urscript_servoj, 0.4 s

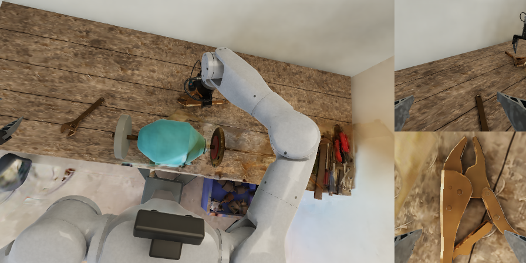R joints 9 -74 -33 -66 35 21 64, 487 -63 44, -2 5 -100, 95 32 0, 82. L joints 156 -47 -159 -92 -58 2 -71, 249 499 195, 83 -48 -28, -50 -87 1, 83. Camera 146 28 848, 23 -12 -97, 16 -97 16
servoj([0.1547, -1.2851, -0.5705, -1.1580, 0.6052, 0.3691, 1.1191]) # right
rq_move(2) # right
servoj([2.7186, -0.8134, -2.7769, -1.5972, -1.0044, 0.0423, -1.2477]) # left
rq_move(0) # left

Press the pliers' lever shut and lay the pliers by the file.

servoj([0.1639, -1.3672, -0.5890, -1.1346, 0.5882, 0.3791, 1.1233]) # right
